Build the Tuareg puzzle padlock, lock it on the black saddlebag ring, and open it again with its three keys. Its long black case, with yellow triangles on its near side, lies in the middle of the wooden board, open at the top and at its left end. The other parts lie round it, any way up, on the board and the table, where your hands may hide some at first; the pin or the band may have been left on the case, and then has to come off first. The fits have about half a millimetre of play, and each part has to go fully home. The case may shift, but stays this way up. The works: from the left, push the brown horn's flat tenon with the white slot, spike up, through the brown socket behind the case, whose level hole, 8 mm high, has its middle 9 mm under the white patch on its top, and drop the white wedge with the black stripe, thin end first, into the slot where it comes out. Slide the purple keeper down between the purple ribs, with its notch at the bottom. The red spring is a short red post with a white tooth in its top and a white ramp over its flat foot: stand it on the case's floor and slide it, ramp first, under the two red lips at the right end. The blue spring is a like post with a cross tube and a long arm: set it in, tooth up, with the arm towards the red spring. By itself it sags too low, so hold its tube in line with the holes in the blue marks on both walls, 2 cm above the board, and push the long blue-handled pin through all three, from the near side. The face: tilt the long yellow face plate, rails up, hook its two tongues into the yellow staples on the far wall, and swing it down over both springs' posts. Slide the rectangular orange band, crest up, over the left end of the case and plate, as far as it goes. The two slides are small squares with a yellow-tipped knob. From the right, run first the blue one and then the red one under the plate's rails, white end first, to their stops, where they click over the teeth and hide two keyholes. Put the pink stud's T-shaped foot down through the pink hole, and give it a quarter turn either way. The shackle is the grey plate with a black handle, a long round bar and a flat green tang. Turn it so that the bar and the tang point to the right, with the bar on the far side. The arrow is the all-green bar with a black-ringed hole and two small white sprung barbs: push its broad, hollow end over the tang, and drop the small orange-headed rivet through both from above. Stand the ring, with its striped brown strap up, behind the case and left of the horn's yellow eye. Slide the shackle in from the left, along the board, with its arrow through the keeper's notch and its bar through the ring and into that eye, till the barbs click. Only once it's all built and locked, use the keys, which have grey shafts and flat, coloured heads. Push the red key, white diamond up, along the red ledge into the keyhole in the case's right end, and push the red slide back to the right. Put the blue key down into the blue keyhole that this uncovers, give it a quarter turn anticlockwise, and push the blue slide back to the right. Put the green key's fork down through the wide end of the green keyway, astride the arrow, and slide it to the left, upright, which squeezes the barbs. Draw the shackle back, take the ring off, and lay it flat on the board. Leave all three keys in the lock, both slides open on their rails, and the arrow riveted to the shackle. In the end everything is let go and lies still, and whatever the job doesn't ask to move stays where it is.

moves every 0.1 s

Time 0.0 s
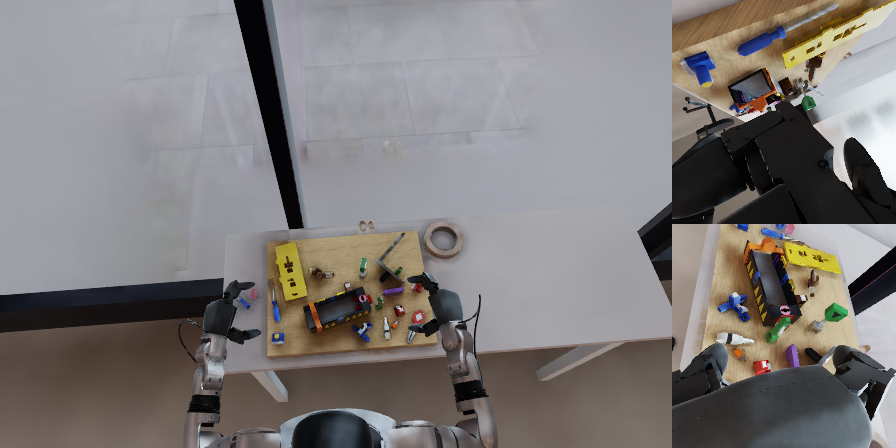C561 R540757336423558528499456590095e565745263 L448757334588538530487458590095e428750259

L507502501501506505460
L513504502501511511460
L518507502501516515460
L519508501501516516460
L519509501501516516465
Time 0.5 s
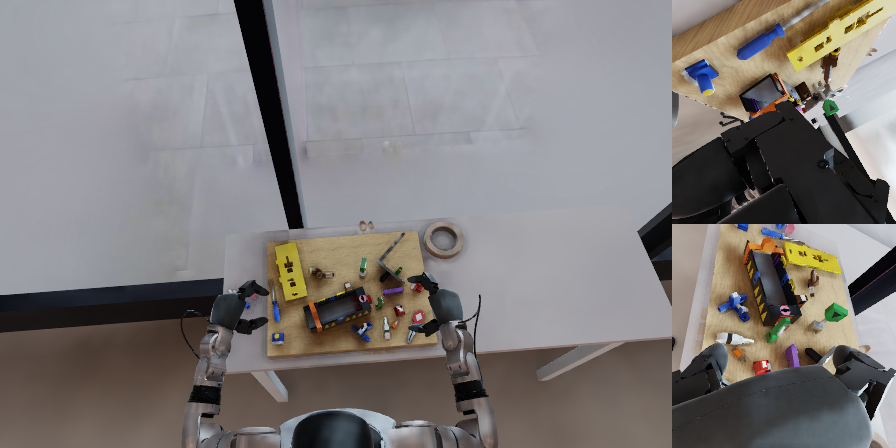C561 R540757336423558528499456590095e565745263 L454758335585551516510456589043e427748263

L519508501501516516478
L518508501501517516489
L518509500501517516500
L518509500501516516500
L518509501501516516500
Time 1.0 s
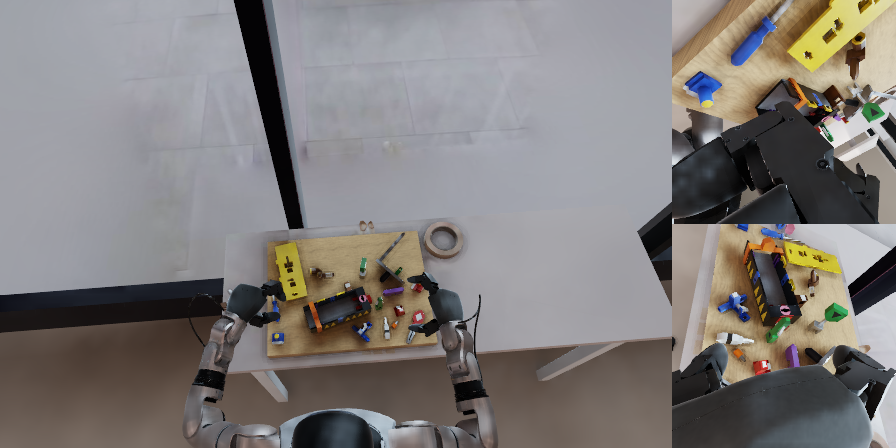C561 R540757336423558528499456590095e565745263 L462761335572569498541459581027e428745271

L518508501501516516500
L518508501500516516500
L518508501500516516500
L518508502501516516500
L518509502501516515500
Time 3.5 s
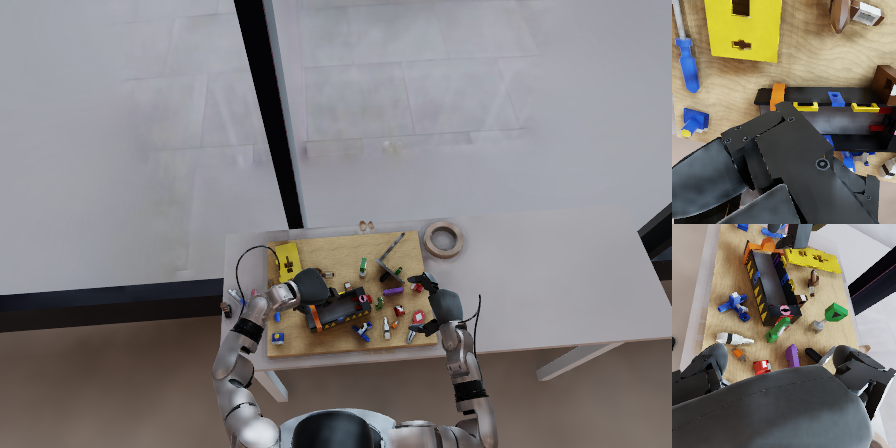C561 R540757336423558528499456590095e565745263 L483769337506597475595502532027e442736294

L501498501
hold
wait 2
L498505499
L496510498
L495513498
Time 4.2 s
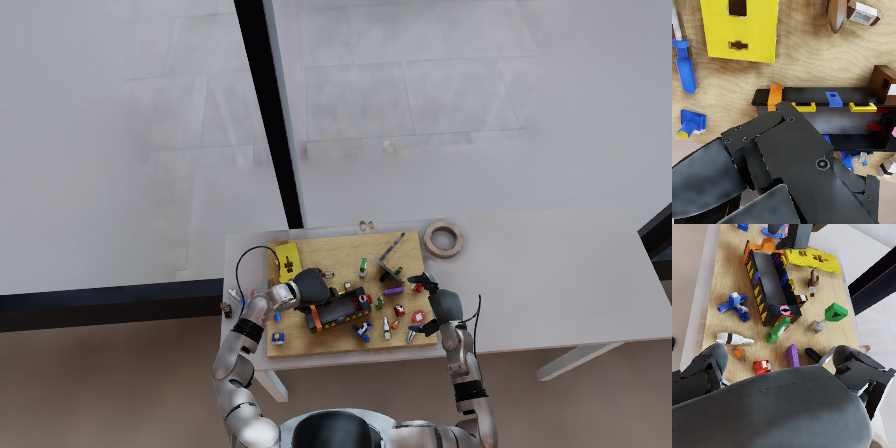C561 R540757336423558528499456590095e565745263 L483770337507597475595501532027e442737294

L494514497
L494511498
L496510498
L497510499
L497511498
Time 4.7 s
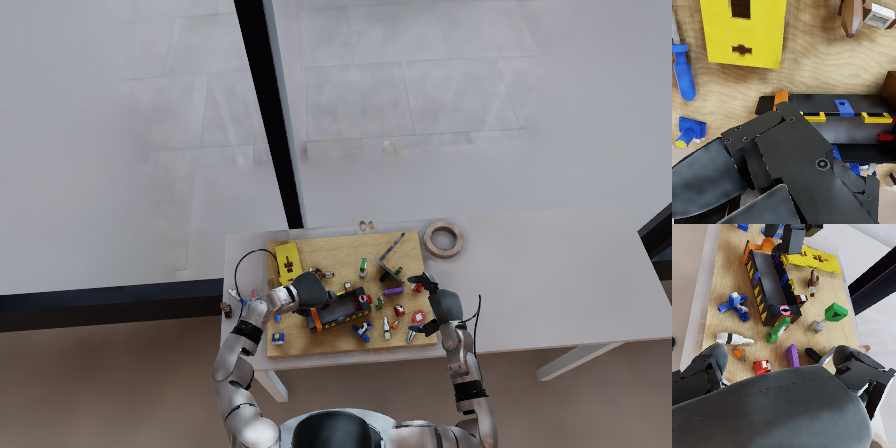C561 R540757336423558528499456590095e565745263 L482774337507597476595501532027e442738293

L498510498499499501489
L498508498499500501489
L499506498499500501478
L498504498499500501482
L499503499500500500492
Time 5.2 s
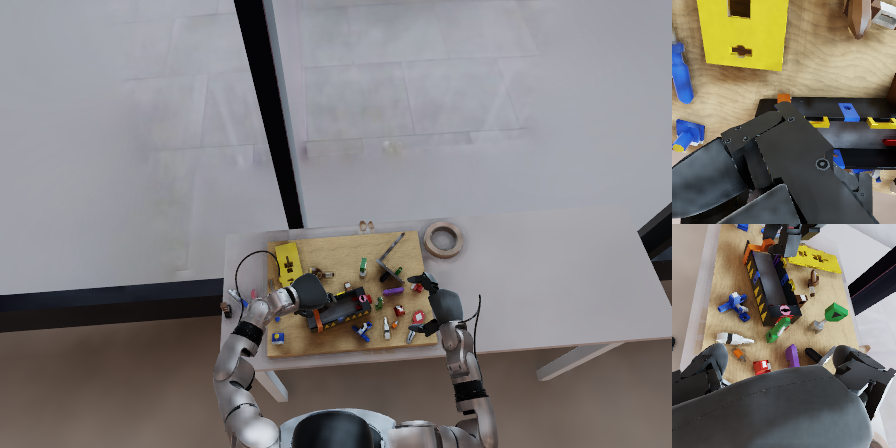C561 R540757336423558528499456590095e565745263 L482775337506597475595502533011e442738293

L499503498500500500493
L499503499500500500493
L499502499
L499502499
L499502499
L499502499
L499502499
L499501499
L499500500
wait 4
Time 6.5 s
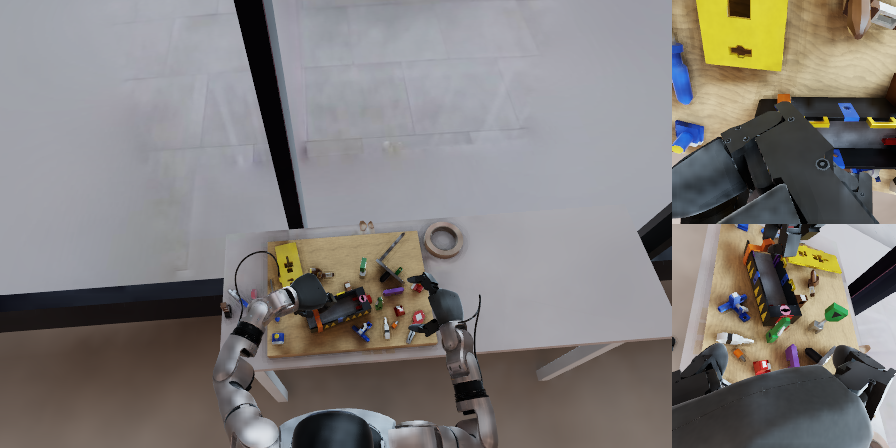C561 R540757336423558528499456590095e565745263 L482775337507597476595501532011e442738293

L500499500
L500498501
L500497501
L501498501
L501498501
L501498501
L501498501
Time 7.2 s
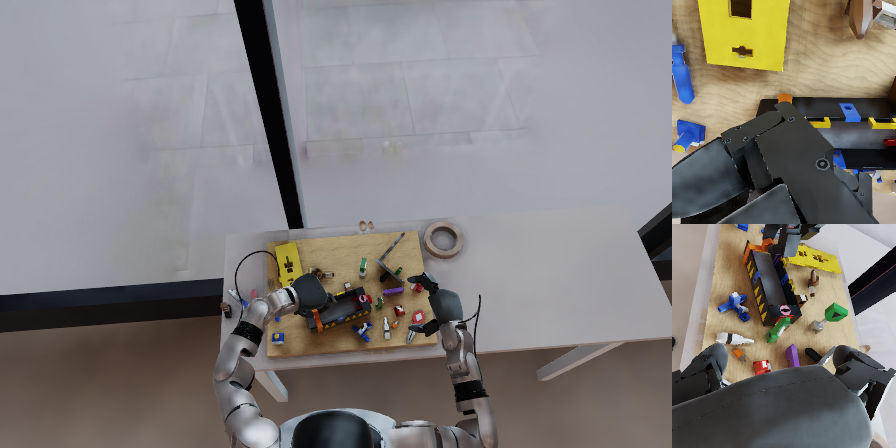C561 R540757336423558528499456590095e565745263 L482775337506597475595502532011e442738293

L501498501
L501498501
L501498501
L501498501
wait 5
L499499500
L498499499
L497499499
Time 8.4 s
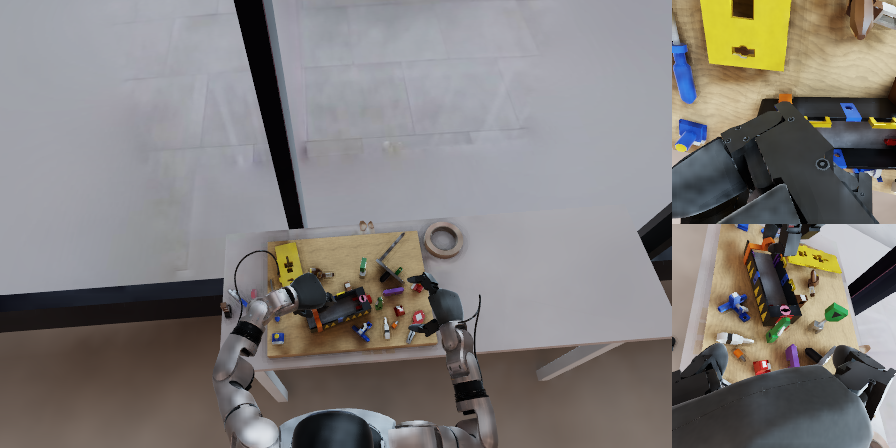C561 R540757336423558528499456590095e565745263 L481775337506597475595503532011e442738293

L496499499
L497499499
L498499500
hold
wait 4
L494499498
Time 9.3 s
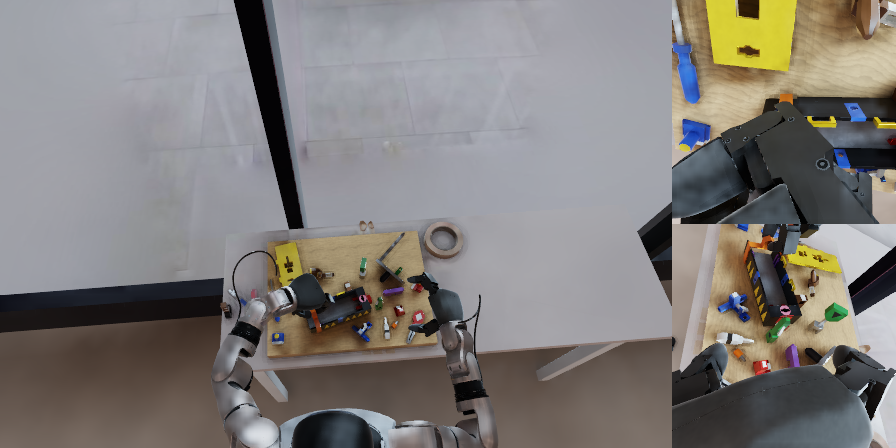C561 R540757336423558528499456590095e565745263 L480775336506597475595503532011e441738293

L489500497
L492500497
L494500498
L493500497
L492500497
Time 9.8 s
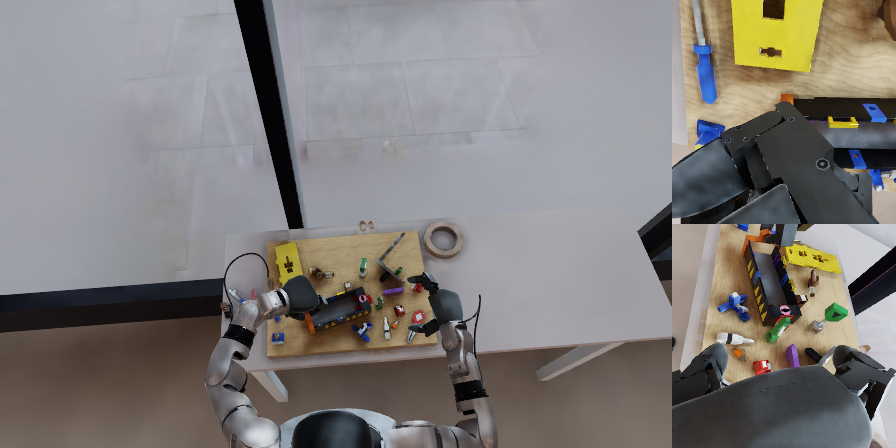C561 R540757336423558528499456590095e565745263 L476775335506597475595503533011e439738291

L493500497
L493500497
L493500497
L495501497
L497503497
